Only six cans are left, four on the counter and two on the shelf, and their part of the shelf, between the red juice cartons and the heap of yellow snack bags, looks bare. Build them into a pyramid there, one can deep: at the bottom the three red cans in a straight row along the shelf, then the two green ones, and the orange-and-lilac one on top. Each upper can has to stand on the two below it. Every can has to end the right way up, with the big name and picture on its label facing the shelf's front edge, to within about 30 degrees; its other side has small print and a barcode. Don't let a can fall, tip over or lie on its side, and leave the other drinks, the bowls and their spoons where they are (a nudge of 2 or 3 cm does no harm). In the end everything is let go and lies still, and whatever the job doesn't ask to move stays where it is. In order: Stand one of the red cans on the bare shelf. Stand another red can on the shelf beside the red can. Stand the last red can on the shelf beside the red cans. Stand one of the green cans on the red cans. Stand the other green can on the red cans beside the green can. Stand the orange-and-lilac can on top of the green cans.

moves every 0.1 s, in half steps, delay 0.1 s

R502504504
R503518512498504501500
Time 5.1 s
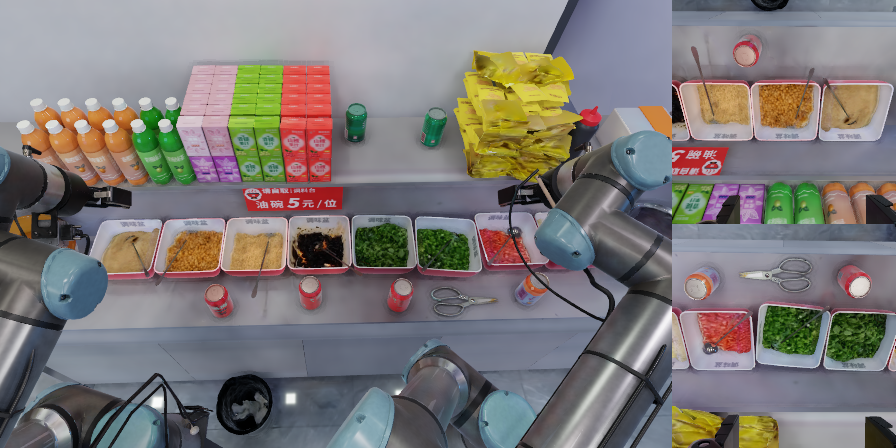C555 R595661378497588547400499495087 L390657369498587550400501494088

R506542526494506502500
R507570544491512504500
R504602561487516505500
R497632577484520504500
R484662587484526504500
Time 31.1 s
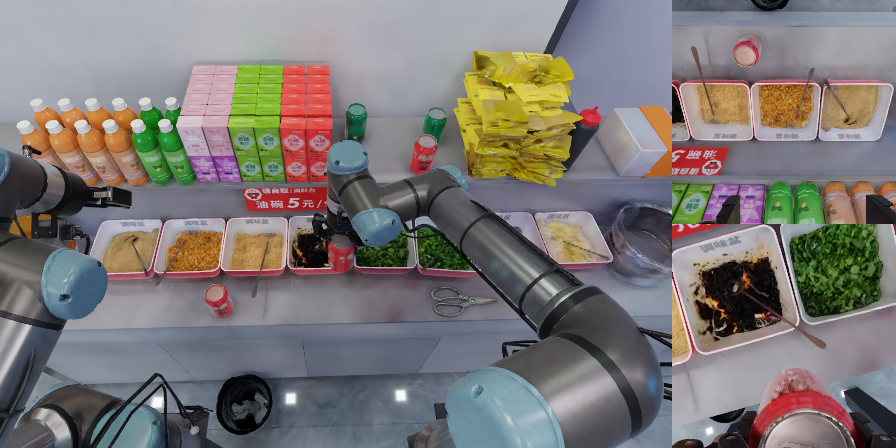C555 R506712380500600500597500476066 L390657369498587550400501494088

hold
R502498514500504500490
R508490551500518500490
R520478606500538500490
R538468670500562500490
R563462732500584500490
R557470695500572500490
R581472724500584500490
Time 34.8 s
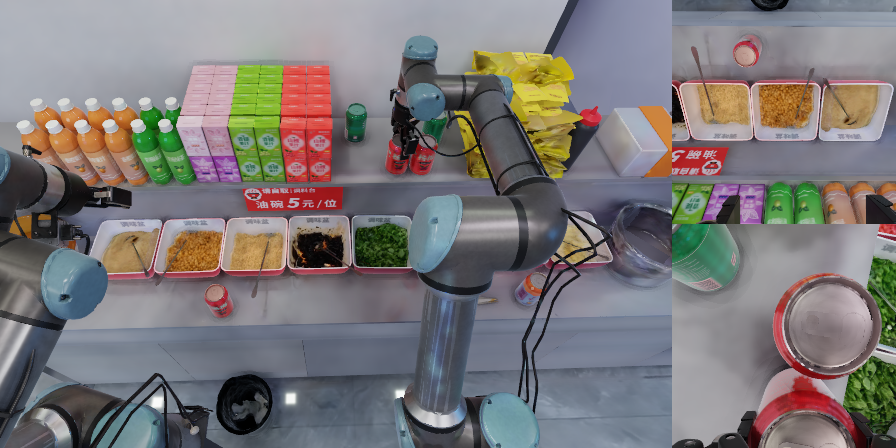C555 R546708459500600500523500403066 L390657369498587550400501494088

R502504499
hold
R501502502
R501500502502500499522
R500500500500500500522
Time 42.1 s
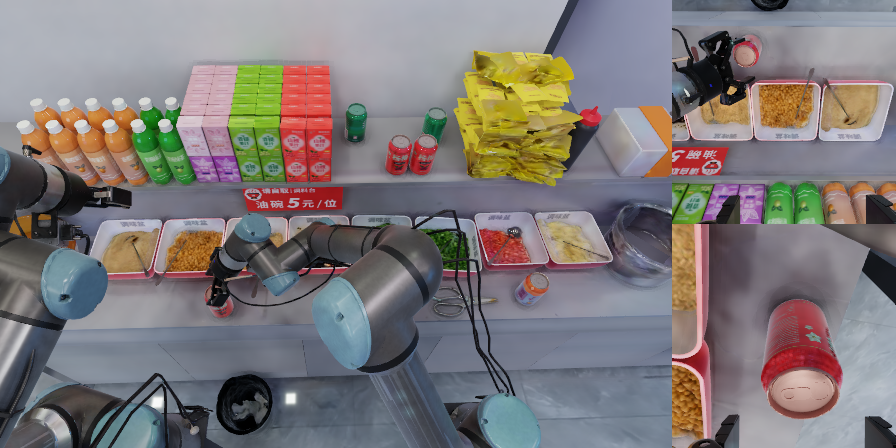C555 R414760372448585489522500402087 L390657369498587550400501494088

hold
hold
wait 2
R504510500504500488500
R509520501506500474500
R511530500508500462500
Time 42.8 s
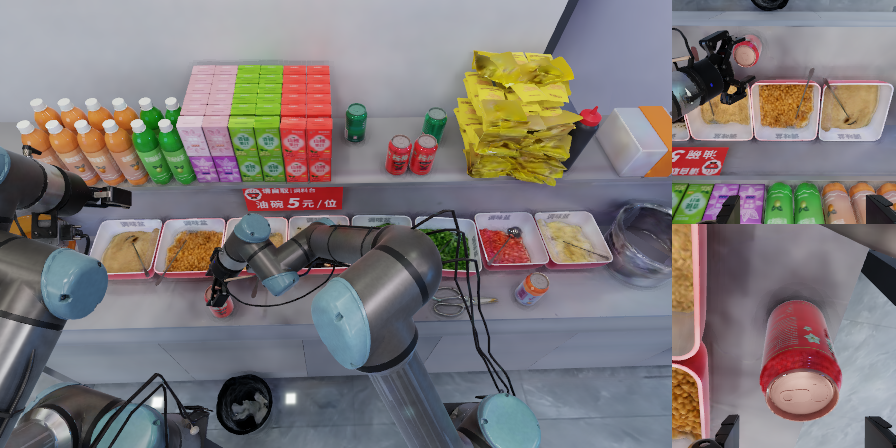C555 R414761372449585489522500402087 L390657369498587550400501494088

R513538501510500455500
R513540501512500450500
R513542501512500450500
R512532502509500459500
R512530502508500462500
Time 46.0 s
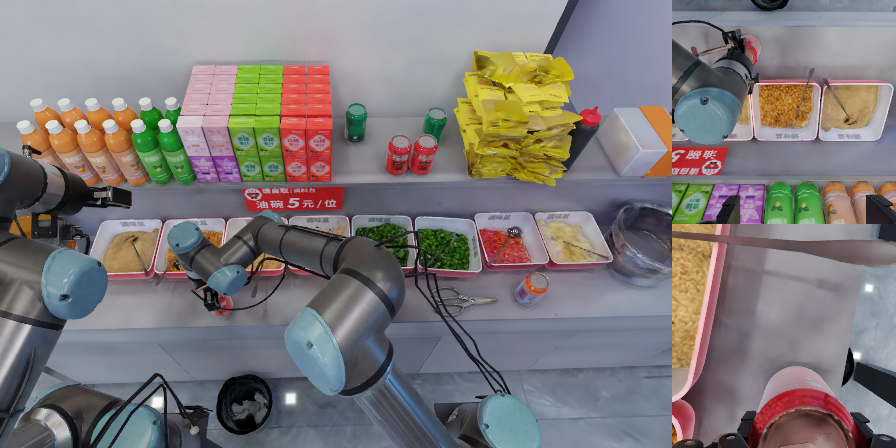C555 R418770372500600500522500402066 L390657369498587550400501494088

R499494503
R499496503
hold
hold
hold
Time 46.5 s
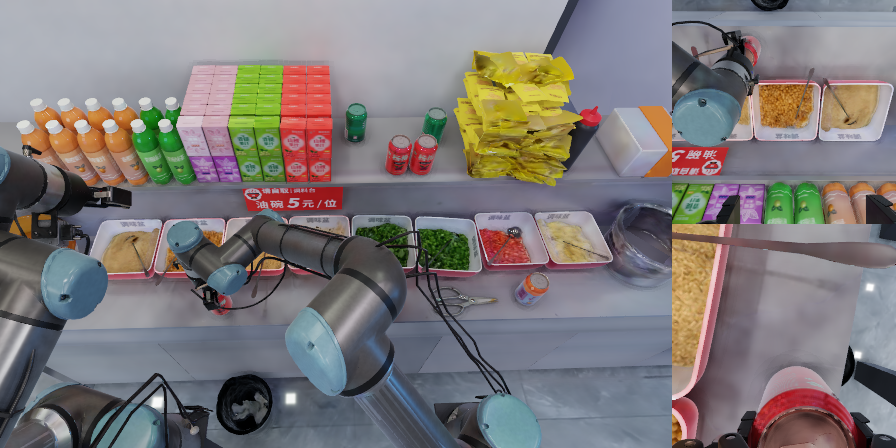C555 R418769373500600500522500402066 L390657369498587550400501494088

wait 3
R513482510
R552424541500502500490
R608342579500504500490
R680256612500508500490
R660286594500506500490
R625340567
R666308562500506500490
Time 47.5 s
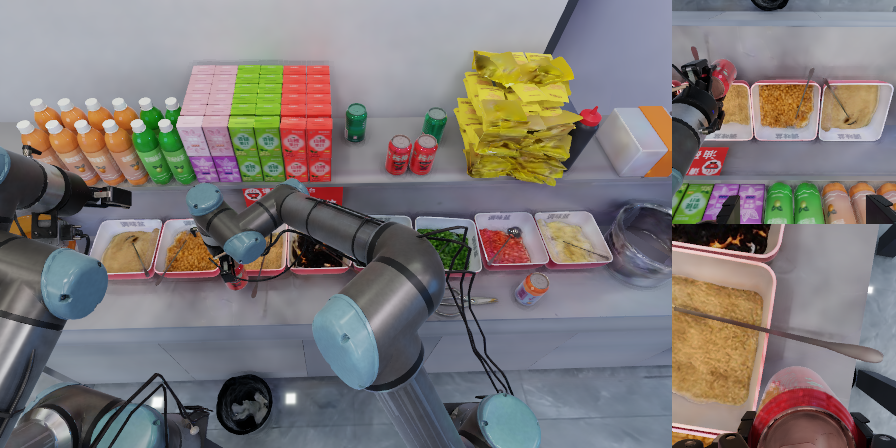C555 R434746384500600500519500402066 L390657369498587550400501494088

R724264555500508500490
R697296542500508500490
R651346526
R679334509
R705320494500506500490
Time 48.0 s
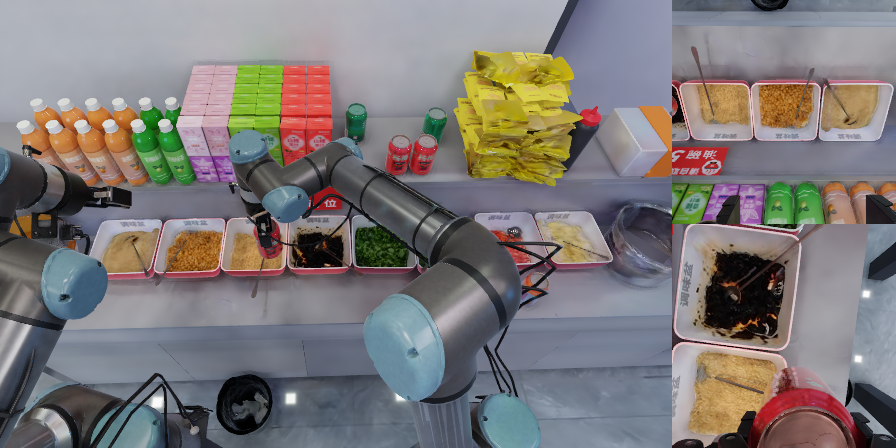C555 R460717392500600500516500401066 L390657369498587550400501494088

R675348489
R677352477500506500490
R640386473
R600422476
R562452483
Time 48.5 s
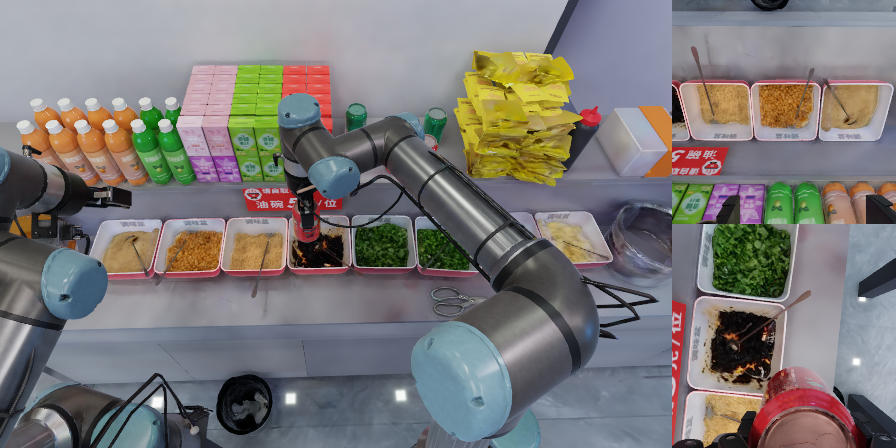C555 R486694391500600500514500401066 L390657369498587550400501494088

R535476490
R517490493
R507496497
R504498498
hold
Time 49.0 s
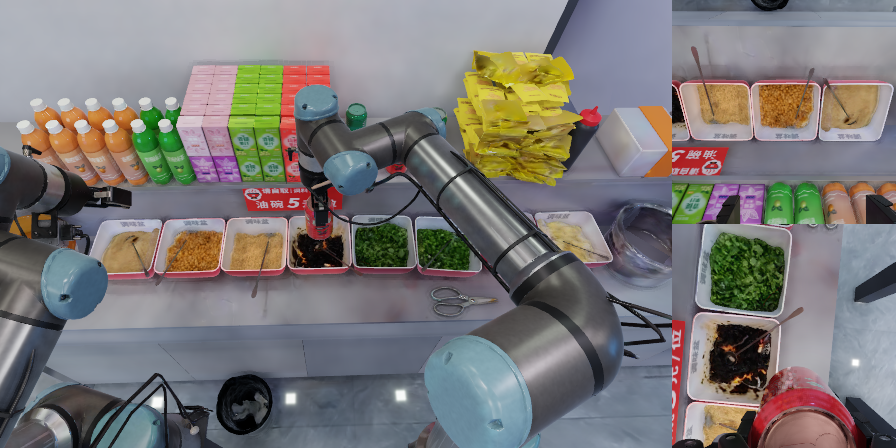C555 R492690389500600500513500401066 L390657369498587550400501494088

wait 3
R505504533500504500490
R528512616500510500490
R568530729500520500490
R566528713500518500490
R615550790500524500490
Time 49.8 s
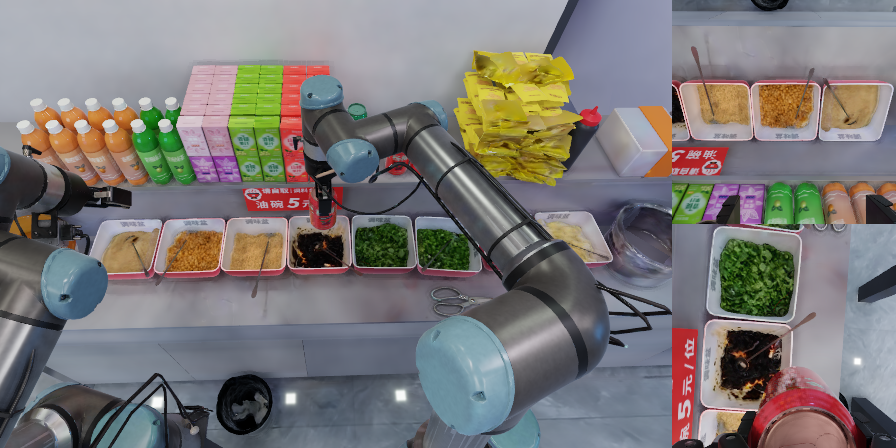C555 R495691401500600500509500400066 L390657369498587550400501494088

R596542722500518500490
R643564768500522500490
R615554701500518500490
R646568719500520500490
R613554659500514500490
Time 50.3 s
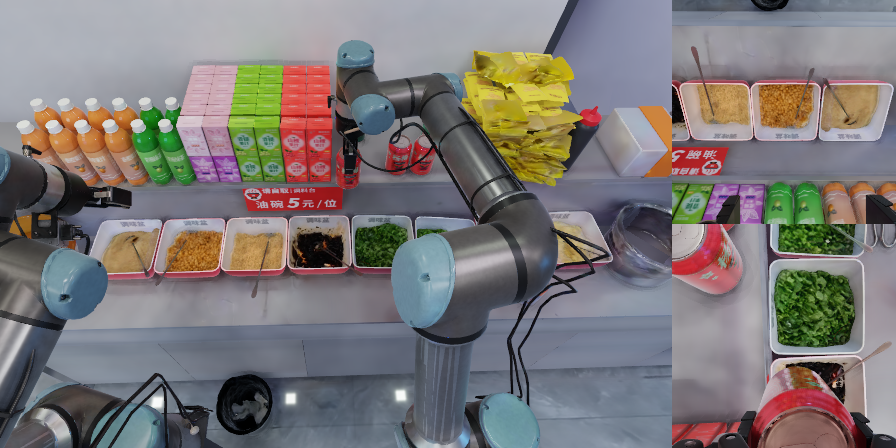C555 R511698438500600500498500400066 L390657369498587550400501494088

R605550639500514500490
R572536591500508500490
R547524556
R526516532
R513510516
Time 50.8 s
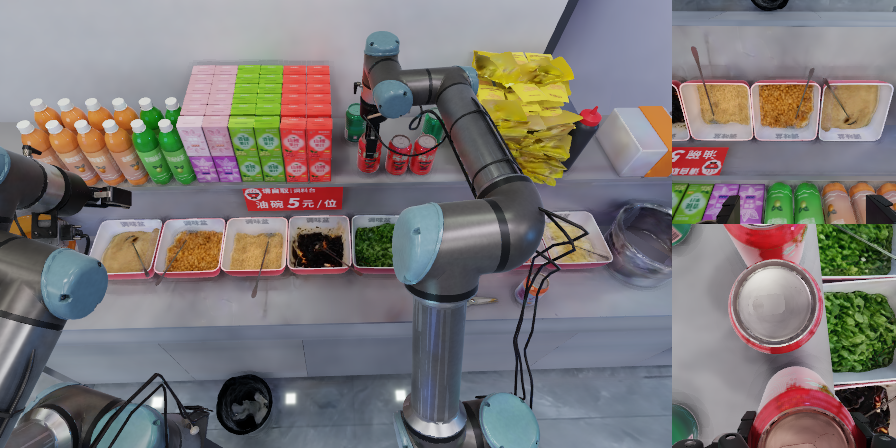C555 R525704457500600500492500400066 L390657369498587550400501494088

R506506508
R502504506
R501502502
hold
hold
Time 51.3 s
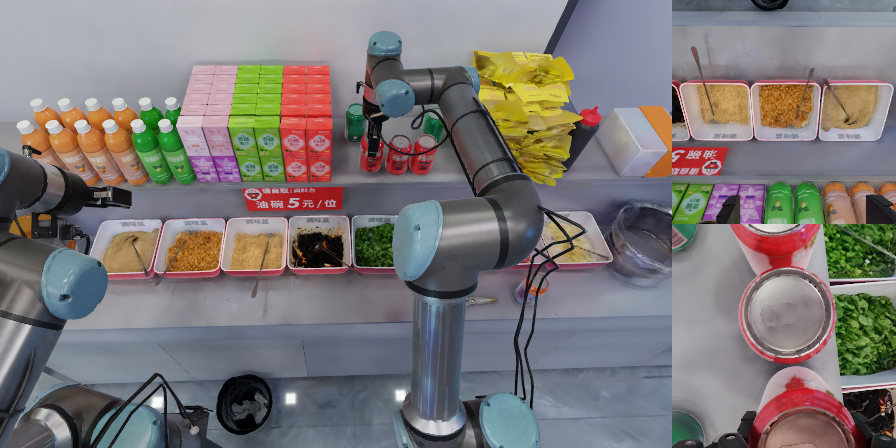C555 R526705458500600500492500400066 L390657369498587550400501494088

hold
R504504500
R509510501
R511514500
R513518499
R511518500
R508516499
R504512498
R502510499
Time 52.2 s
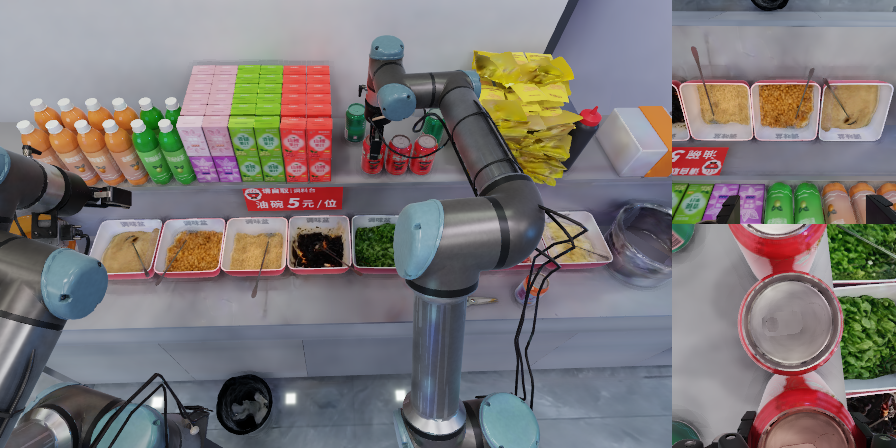C555 R528708459500600500492500400066 L390657369498587550400501494088

R502506499
hold
hold
hold
R501500497498500501522
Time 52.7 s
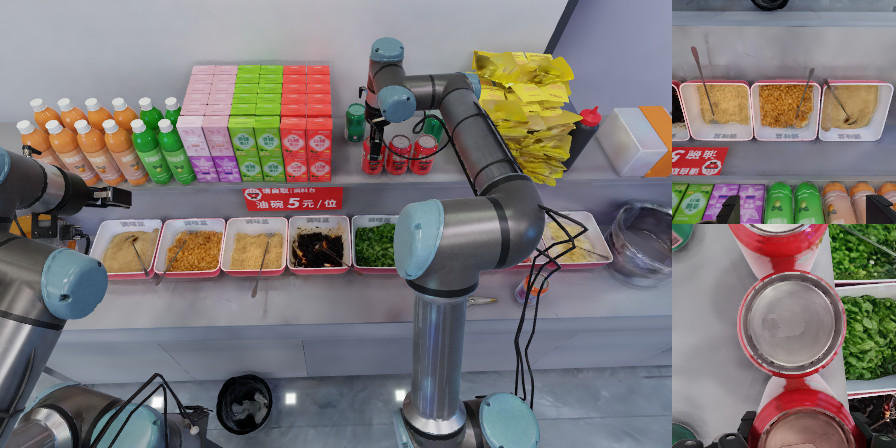C555 R528709459500600501492501400066 L390657369498587550400501494088

R501500497498500501522
R501500497498500501522
R501500497499500498522
R499490498500500500519
R500478500
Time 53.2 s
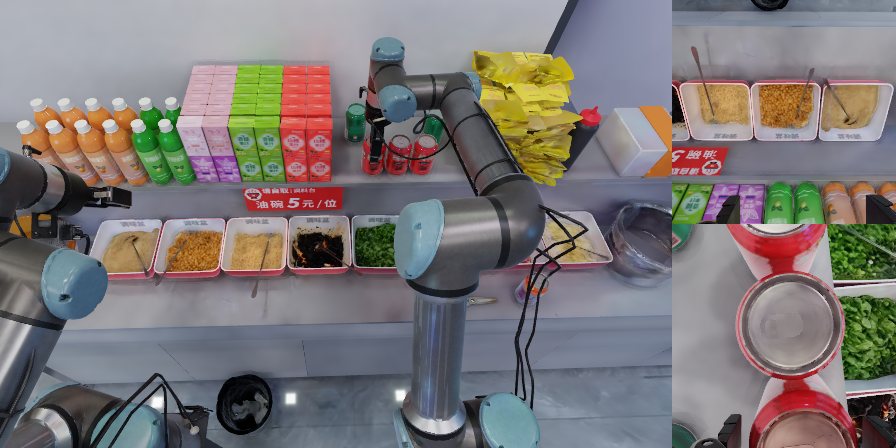C555 R528708458500600500492500400086 L390657369498587550400501494088

R500466500
R500458500
R499454498
R499450498
R498448496
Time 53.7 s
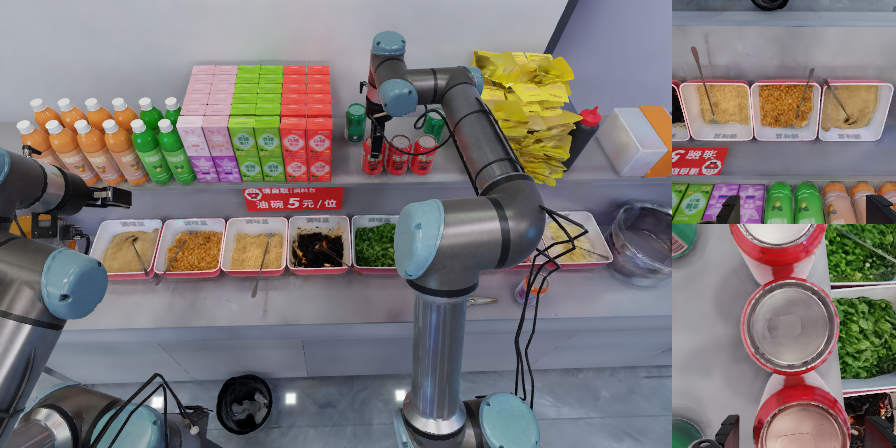C555 R528704458500600500492500400087 L390657369498587550400501494088

R498448496
R500448494
R500448494
R499448492
R500448489
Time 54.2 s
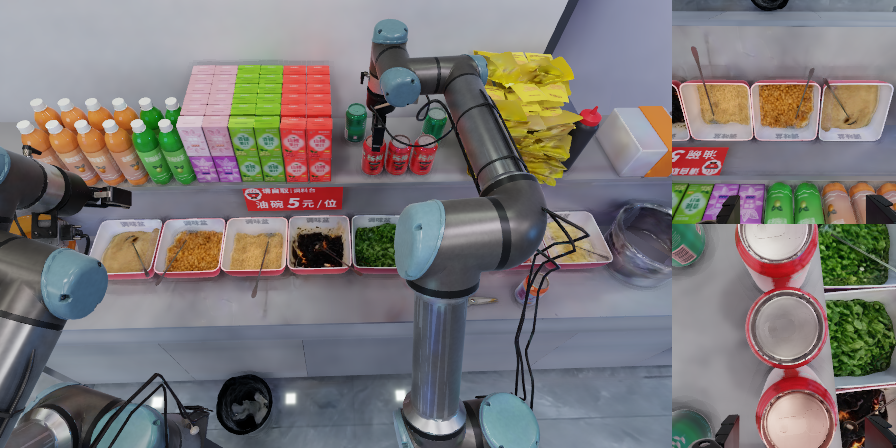C555 R528697458500600500492500400087 L390657369498587550400501494088

R499448487
R499448487
R500460489
R499472492
R498482494
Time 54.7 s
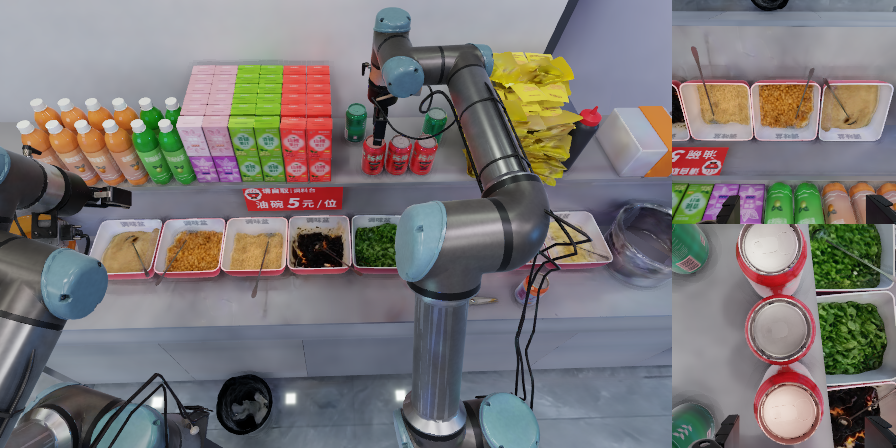C555 R529691456500600500492500400087 L390657369498587550400501494088

R498488496
R499492498
R497494499
hold
hold
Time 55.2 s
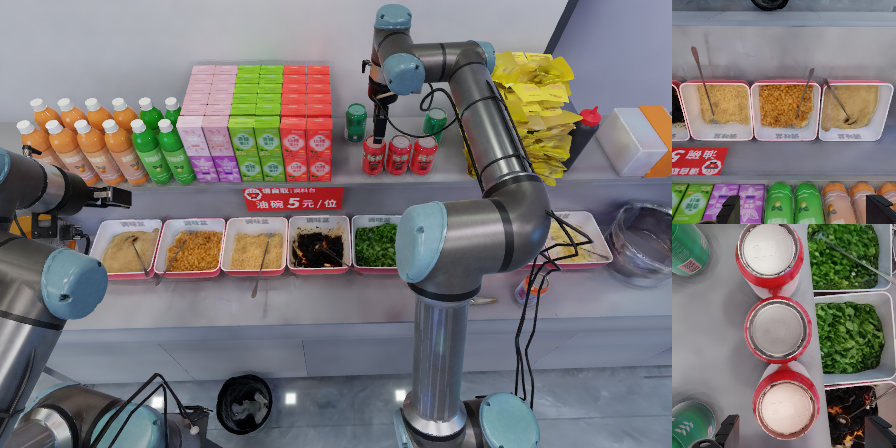C555 R528689456500600500492500400087 L390657369498587550400501494088

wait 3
R499504507501504502500
R490510528507514506500
R478518557512530514500
R466530590521546524500
R455538618525562535500
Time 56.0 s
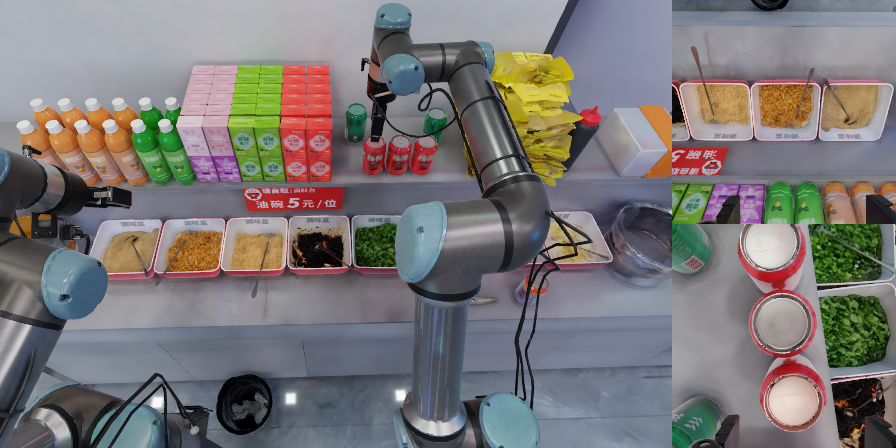C555 R527689459497600503487503401087 L390657369498587550400501494088

R449538640529572544500
R445536650530578552500
R446530652528580558500
R449524644524574559500
R455518627521566556500
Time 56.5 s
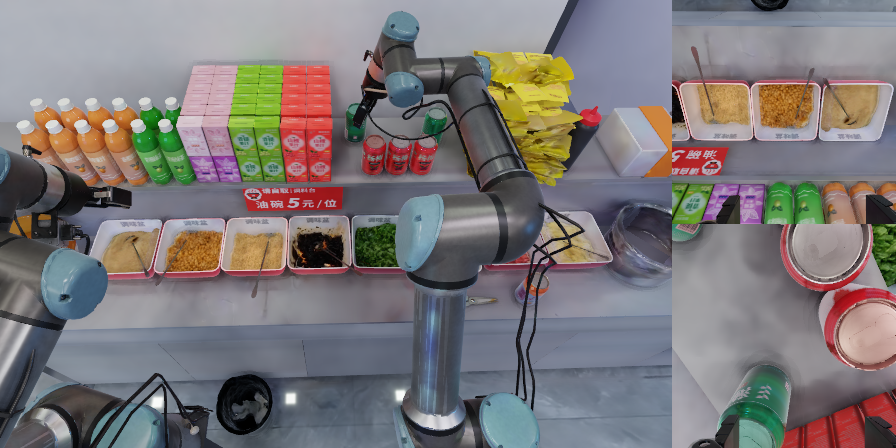C555 R519693479479595523450510414087 L390657369498587550400501494088

R464512606516554550500
R475508577512540539500
R486508549506526526500
R492508529502516516500
R497508514501508508500
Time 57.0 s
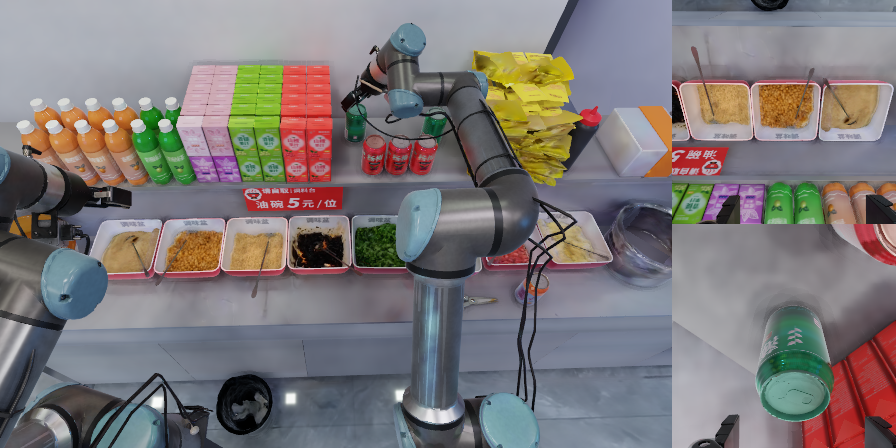C555 R513694494466586538428502431087 L390657369498587550400501494088

R500508506
R502508504
R503508501
R503508501
R503508501
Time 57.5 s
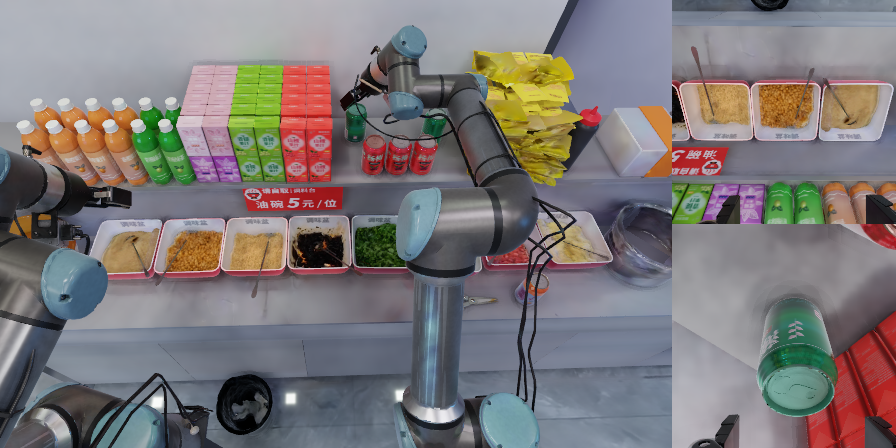C555 R513694495464585539426500432087 L390657369498587550400501494088

R501504502
R500502500
hold
hold
hold
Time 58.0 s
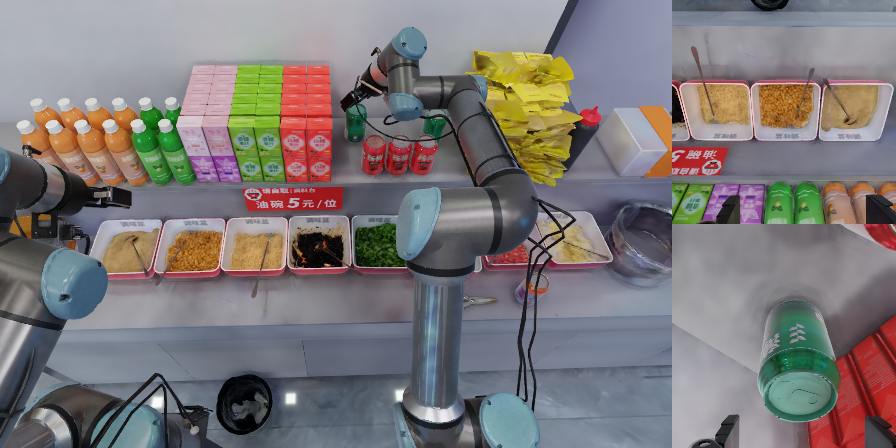C555 R513695495464585539426500433087 L390657369498587550400501494088

R501508497493500494500
R505518496487500490500
R506530493482500483500
R507538491479500481500
R507542491476500479500
R507542491476500478500
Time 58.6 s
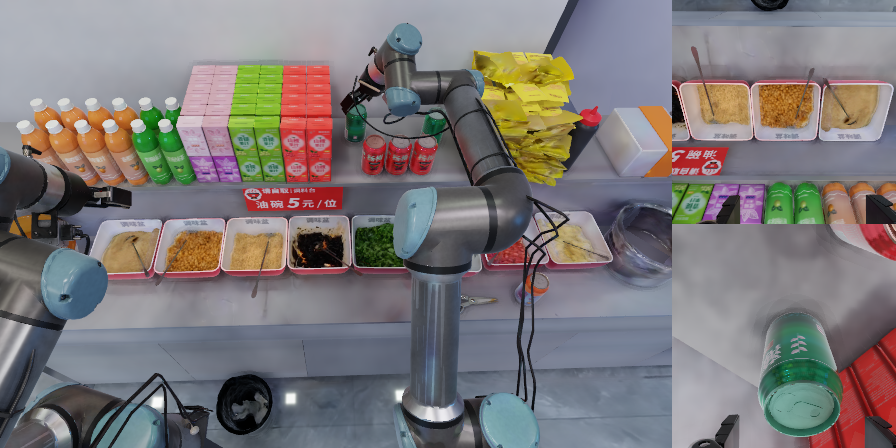C555 R514698494469589533426500433087 L390657369498587550400501494088

R506532493482500482500
R504532494482500483500
R504530494482500483500
R504528494484500487500
R502528495484500487500
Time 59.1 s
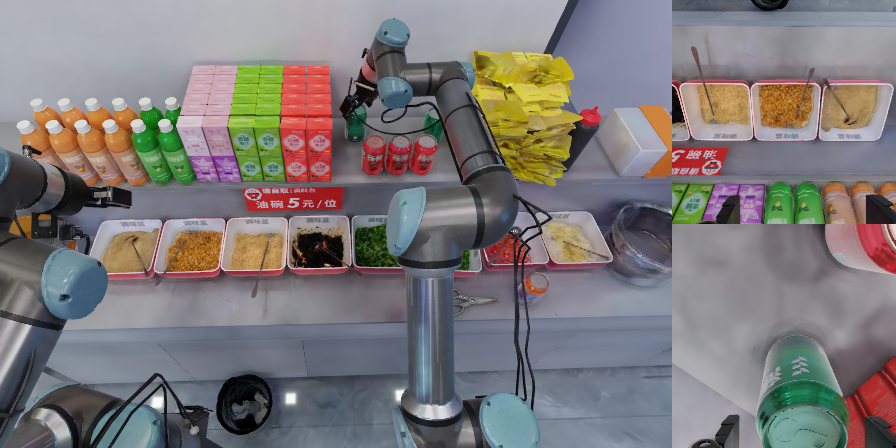C555 R515704493478595524426500433087 L390657369498587550400501494088

R502526495486500486500
R502522495487500488500
R500522496490500491500
R500520496492500492500
R499516498496500495500
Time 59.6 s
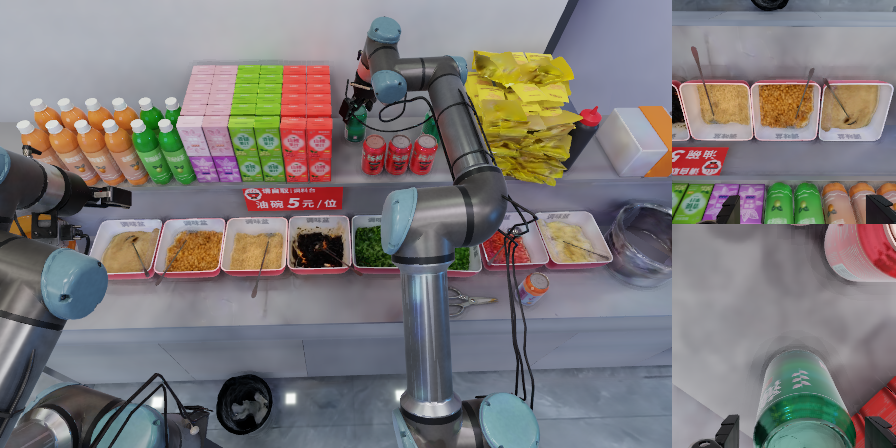C555 R516707493485597517426500433087 L390657369498587550400501494088

R499510498
R499506498
hold
hold
R497502499500500500461
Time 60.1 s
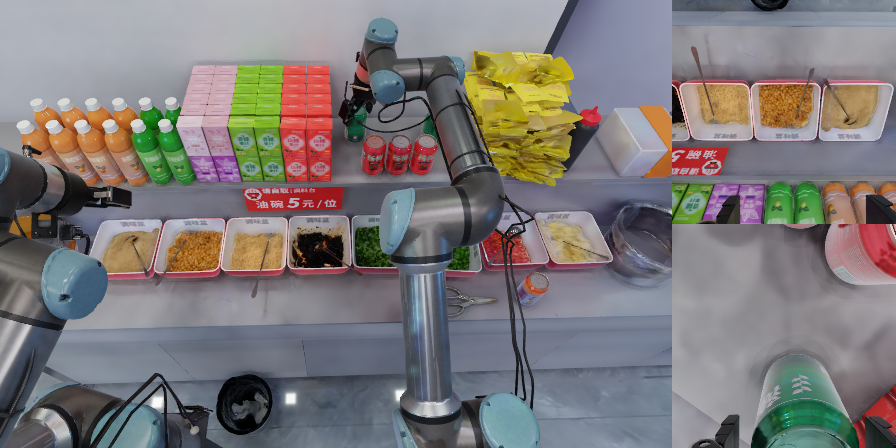C555 R516709493486598515426500433087 L390657369498587550400501494088

R498500501500500500461
R498500501500500500461
hold
R500500500500500500472
R500500500500500500483
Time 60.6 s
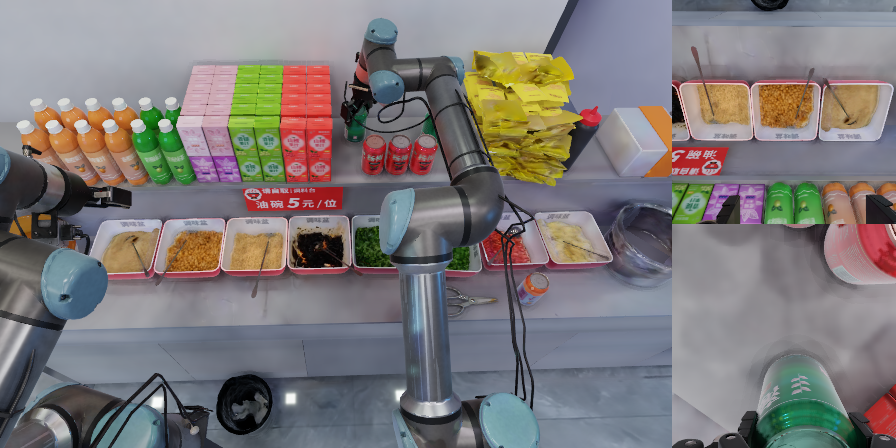C555 R516709492486598515426500433066 L390657369498587550400501494088

R500492500500500500482
R500484500500500500482
R500472500
R500462500
R500468500
R500476500
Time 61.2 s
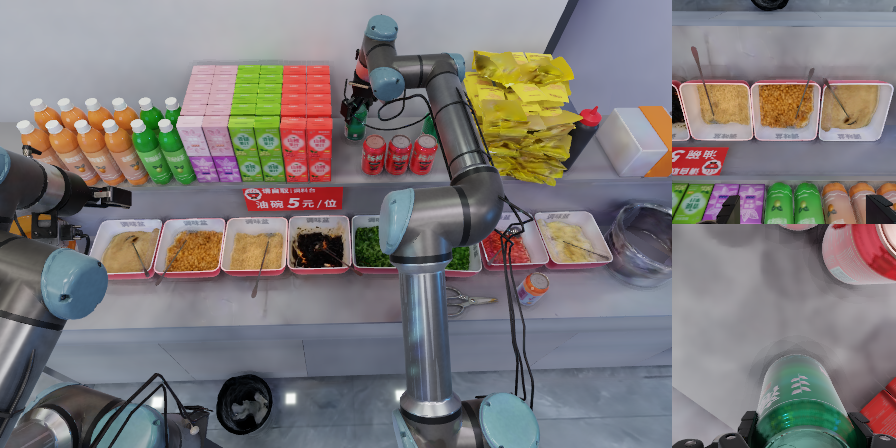C555 R516706492486598515426500433066 L390657369498587550400501494088

R500486500
R500492500
R500496500
hold
hold
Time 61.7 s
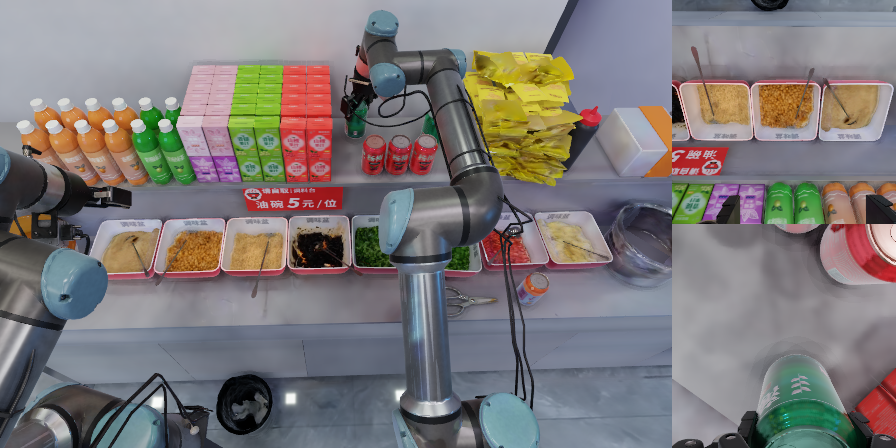C555 R516704492486598515426500433066 L390657369498587550400501494088

hold
R502496499500502500490
R507488495500510500490
R513476488498522501490
R522460480497536499490
R530442473497550499490
R539430464497562499490
R545420458497574499490
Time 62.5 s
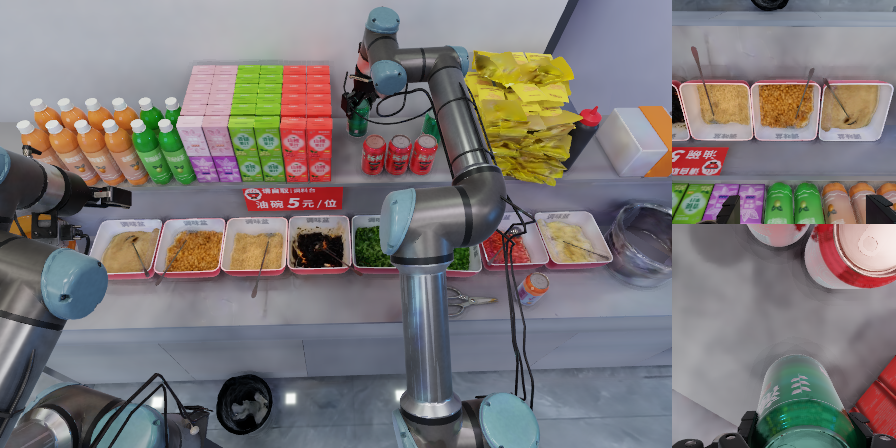C555 R518701490489598516418499443066 L390657369498587550400501494088

R549412452499580498490
R550408447499586498490
R551408446502586499490
R549412445502584499490
R546418449504578498490
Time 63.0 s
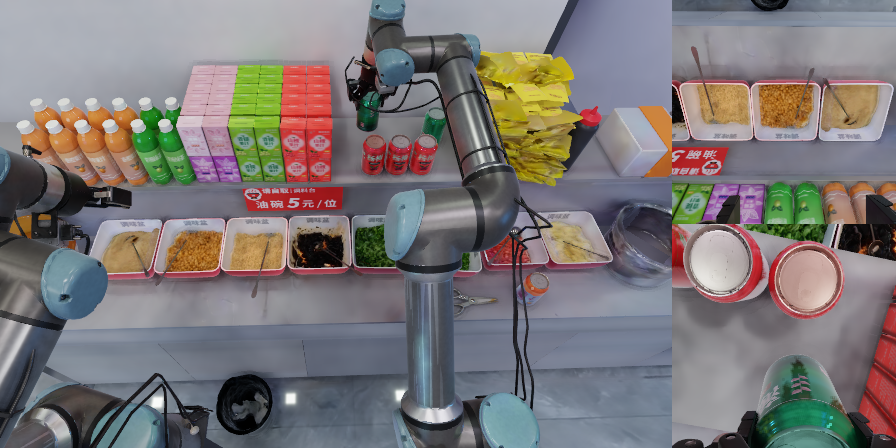C555 R524688484496598518402500481066 L390657369498587550400501494088

R543428452504570500490
R535440460504558500490
R526456468504542500490
R518470480503528501490
R512482487502516499490
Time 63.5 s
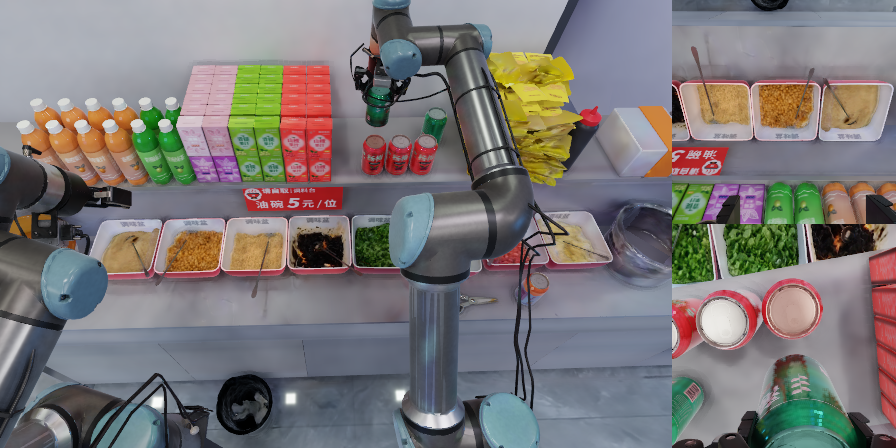C555 R530679477503598520401500515066 L390657369498587550400501494088

R508488492500508500490
R505492496
R503494497
R502494499
R502496499
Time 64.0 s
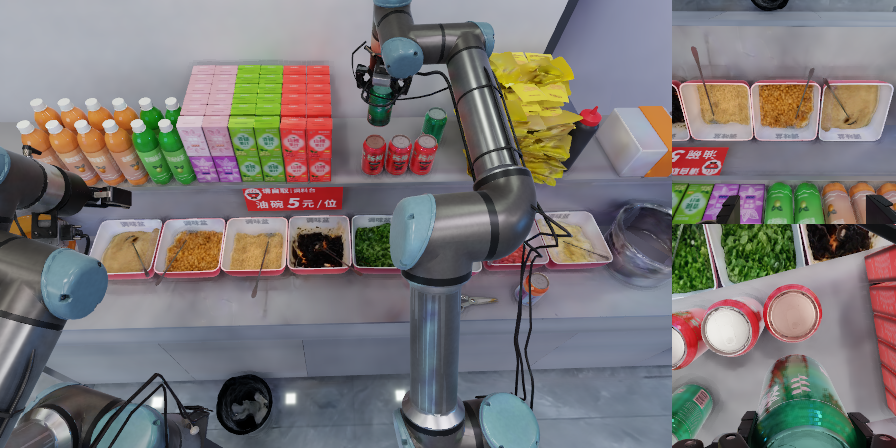C555 R531677476504598520402500520066 L390657369498587550400501494088

hold
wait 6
R502502499500502500490
R502502495500510500490
R505504487498522501490
R509504479498538501490
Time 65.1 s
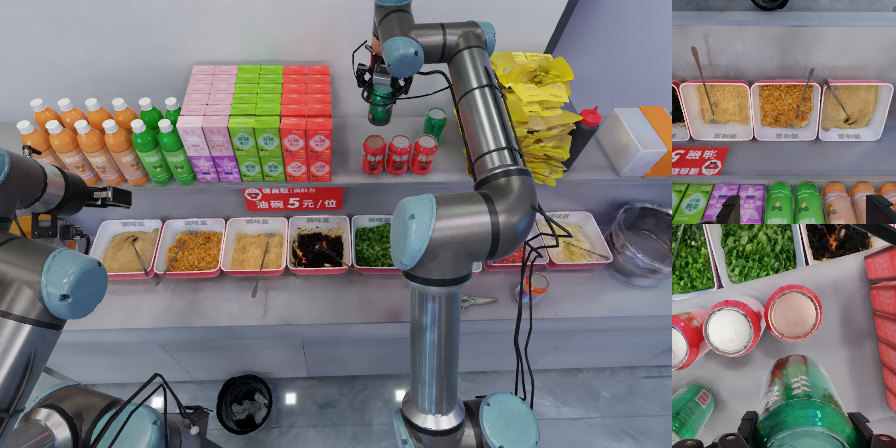C555 R531677476504598520402500522066 L390657369498587550400501494088

R511506469496552502490
R514506460496564502490
R518506454496574502490
R518508449498580501490
R519508447498584501490
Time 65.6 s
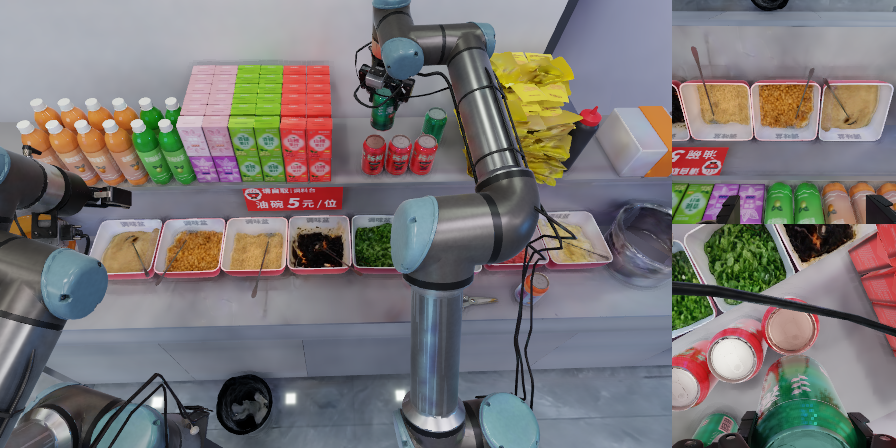C555 R533677471509598517412500547066 L390657369498587550400501494088

R521506446499584498490
R520506449501582497490
R519504451501576497490
R517504456503568497490
R513504464503556497490
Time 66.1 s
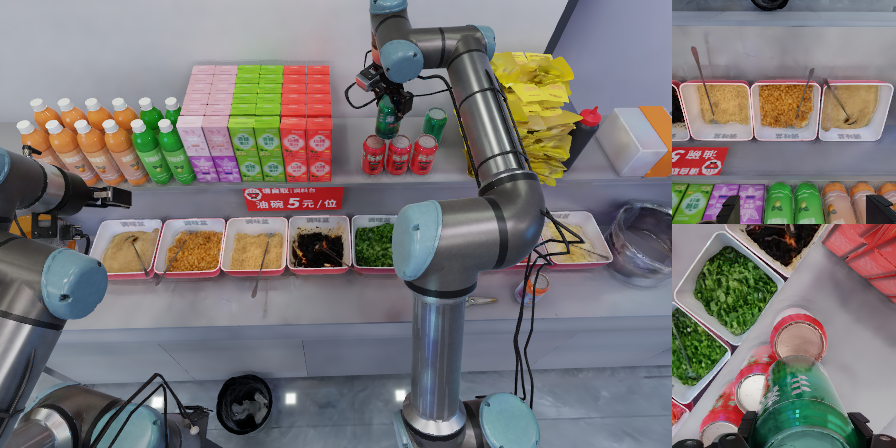C555 R537678463515598511440500580066 L390657369498587550400501494088

R510502472501542497490
R506502482501528497490
R504502488499516498490
R501502493500508500490
R500502496
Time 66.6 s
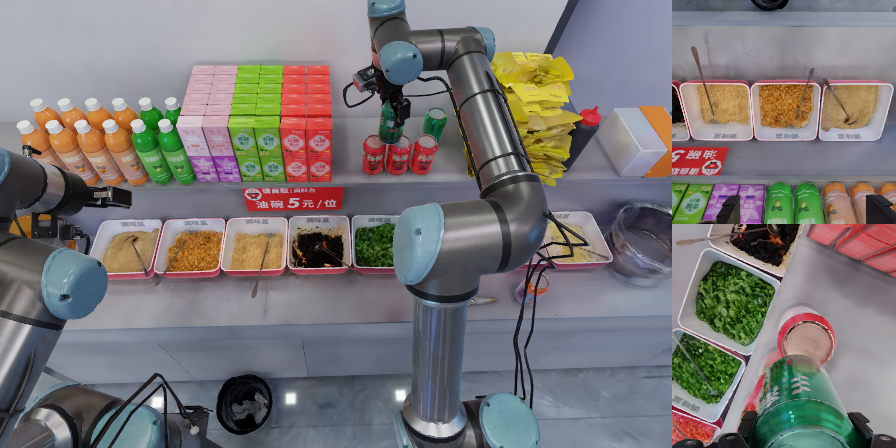C555 R538678460519598509458500591066 L390657369498587550400501494088

hold
hold
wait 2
R498506501
R498512501
R498514501
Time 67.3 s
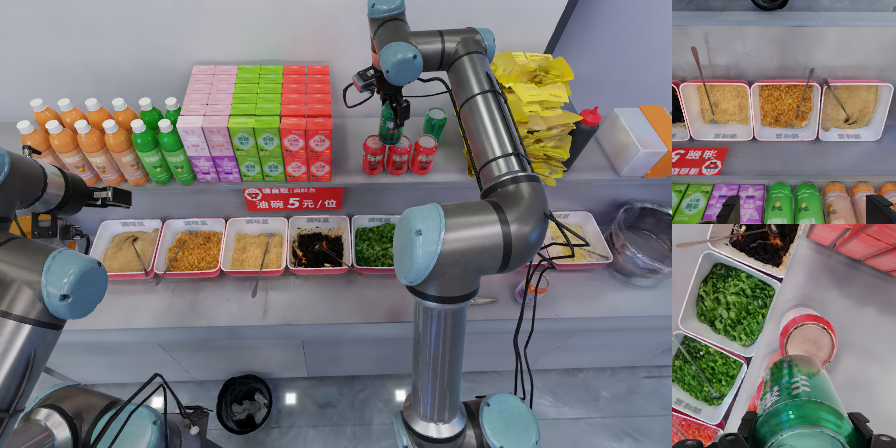C555 R538679459519598508459500591066 L390657369498587550400501494088

R498518501
R500514500
R500512500
R499510498
R500510500
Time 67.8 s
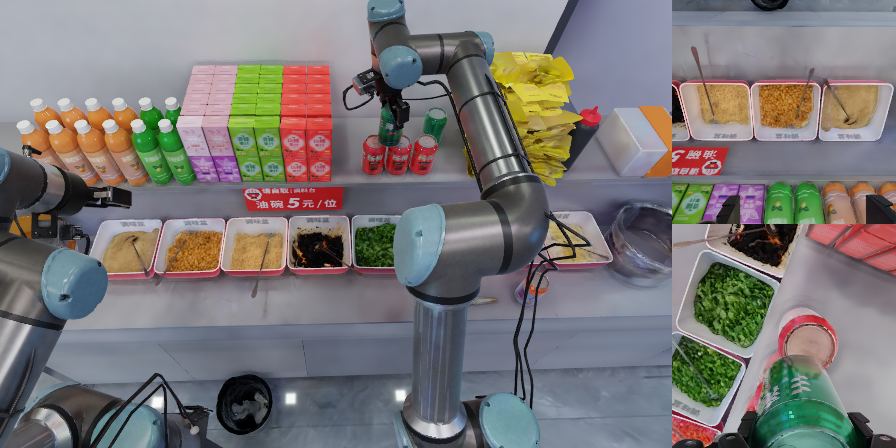C555 R538680459518598509459499591066 L390657369498587550400501494088

R500510500
R500510500
R500510500497500499522
R498508501497500499522
R500510500497500499522
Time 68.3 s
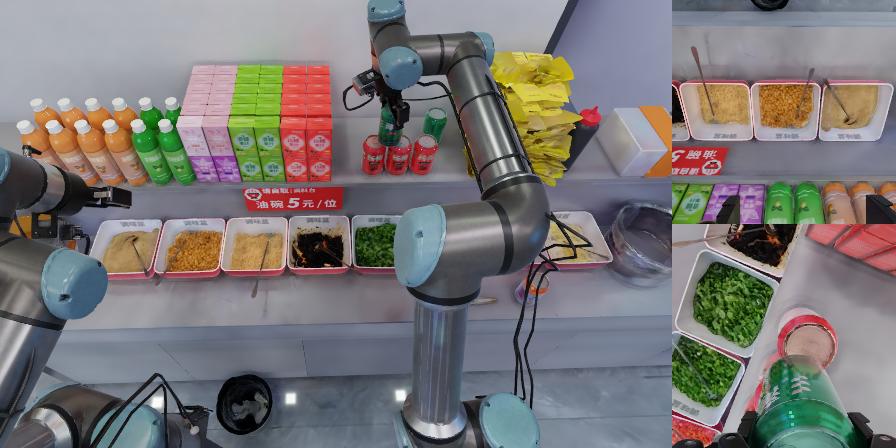C555 R538680459518598509459499591066 L390657369498587550400501494088

R500510500497500499522
R498498501499500498519
R498486501
R498474501
R500466500
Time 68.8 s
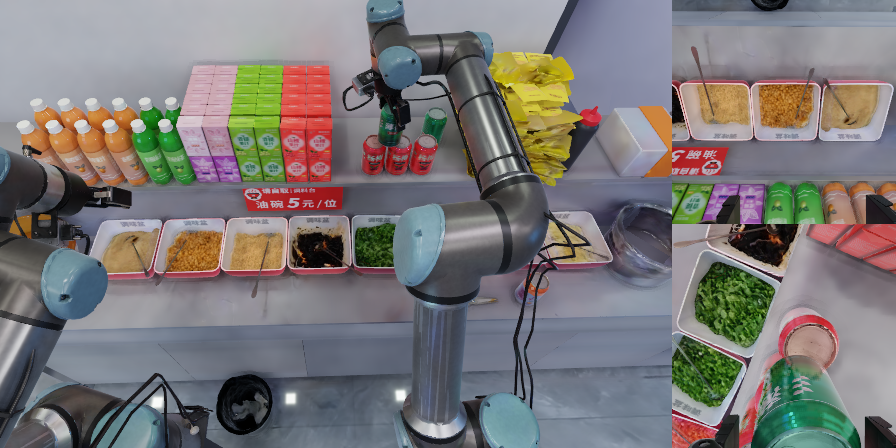C555 R538680459519598509459500591087 L390657369498587550400501494088

R500462500
R500460500
R499460498
R499460498
R500460494
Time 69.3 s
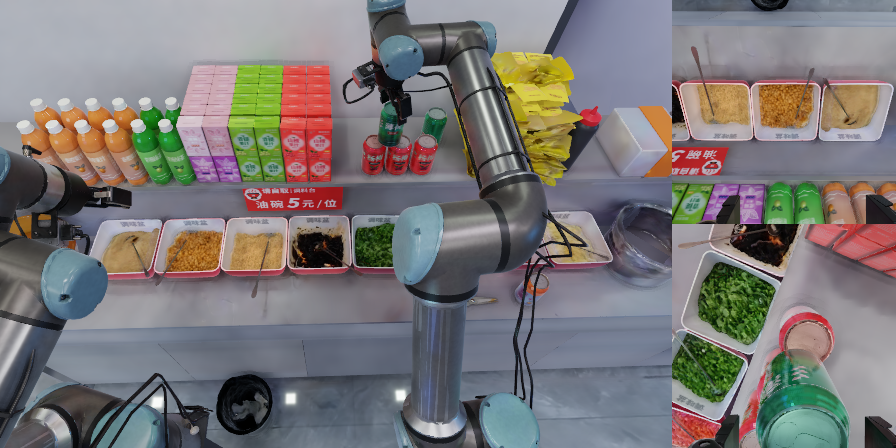C555 R538675459519598509459500591087 L390657369498587550400501494088

R501462491
R500464485
R501466480
R499474483
R501478487
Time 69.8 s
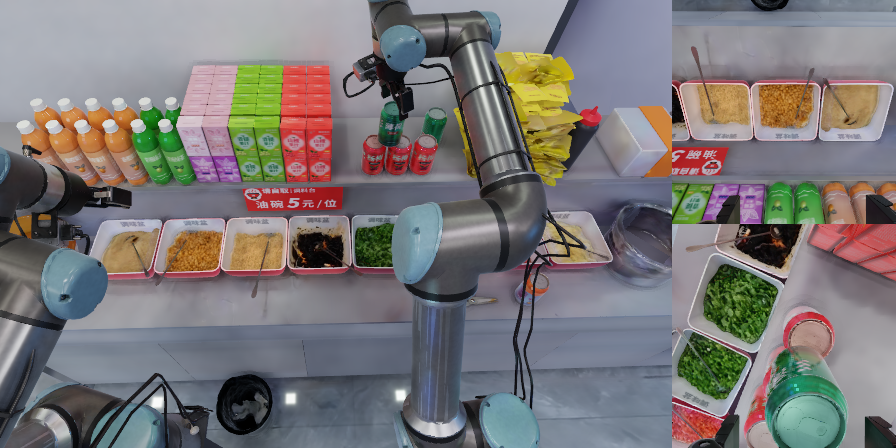C555 R538670458519598508459500591087 L390657369498587550400501494088

R501484491
R500490496
R500492496
R499494498
R499494498
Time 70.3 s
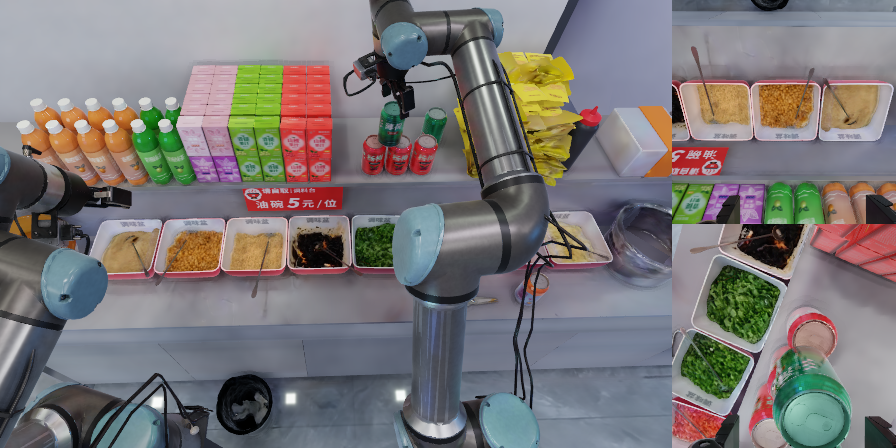C555 R538668457519598508459500591087 L390657369498587550400501494088

hold
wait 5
R521516526499504498500
R577554583503518490500
R653608651506534482500
R644602640504532483500
